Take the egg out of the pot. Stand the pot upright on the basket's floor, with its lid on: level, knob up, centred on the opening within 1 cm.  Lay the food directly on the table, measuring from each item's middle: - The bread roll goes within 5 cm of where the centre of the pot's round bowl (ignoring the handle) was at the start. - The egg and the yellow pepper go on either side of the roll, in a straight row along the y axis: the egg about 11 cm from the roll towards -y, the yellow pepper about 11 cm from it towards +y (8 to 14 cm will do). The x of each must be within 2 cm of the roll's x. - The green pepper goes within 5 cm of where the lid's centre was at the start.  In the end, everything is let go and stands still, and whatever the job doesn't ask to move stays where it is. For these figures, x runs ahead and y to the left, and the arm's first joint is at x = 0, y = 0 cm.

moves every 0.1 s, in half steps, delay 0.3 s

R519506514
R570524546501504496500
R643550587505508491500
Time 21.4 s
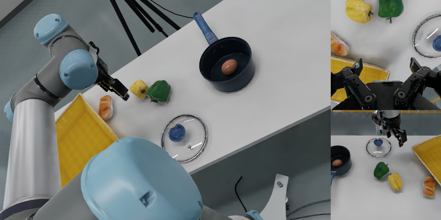C550 R377640359485599498419489558089

R715572611504510487500
R765586612503510484500
R682556568501506490500
R688558549501508490500
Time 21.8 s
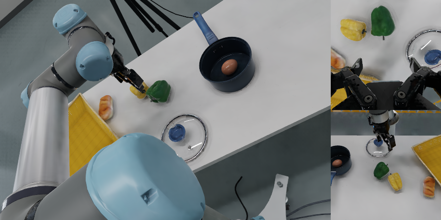C550 R399647372489599500421491560089

R701562534499508489500
R744576530497510489500
R660548511498504493500
R572520503
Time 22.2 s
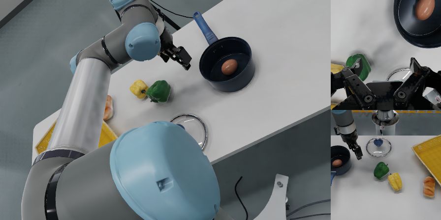C550 R444661384498600501424498565089

R518504501
hold
hold
hold
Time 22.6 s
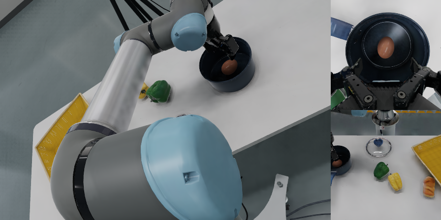C550 R459666385500600500425500566089

R500512500500500500472
R500524500500500500472
R501534498500500500472
R501536498500500500488
R501534498
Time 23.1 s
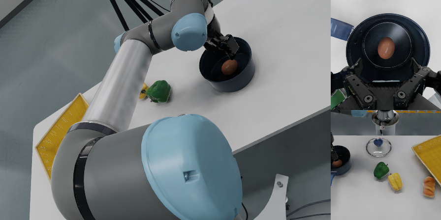C550 R459667385500600500425500566073

R499532498
R499528498
R499520498
R501518498
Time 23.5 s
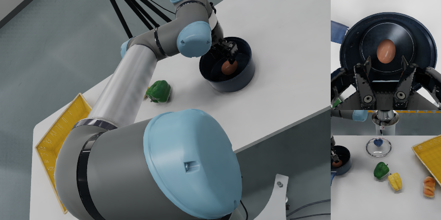C550 R459673385500600500425499566061

R501518498
R501520498
R499518498
R499518498
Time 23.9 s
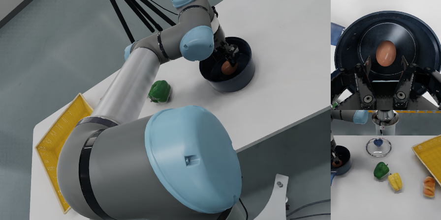C550 R459677385500600500425499566061

R499516498
R500514500
R500512500
R499512498
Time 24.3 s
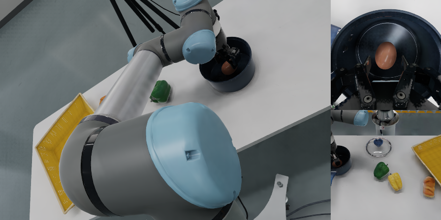C550 R459680385500600500425499566061

R499512498
R499512498
R500510500
R499508498
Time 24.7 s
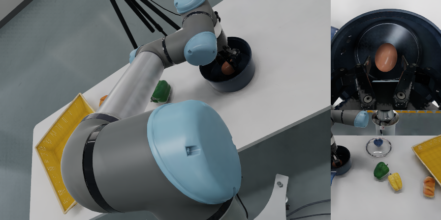C550 R459681385500600500425499566061

R499508498
R499508498
R501508498
R499508498
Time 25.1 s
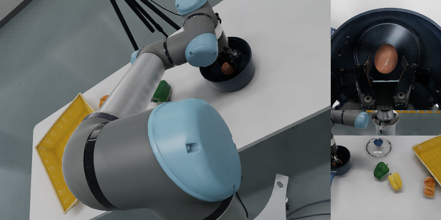C550 R459683385500600500425499566061

R499508498
R499506498
R500506500
R500508500
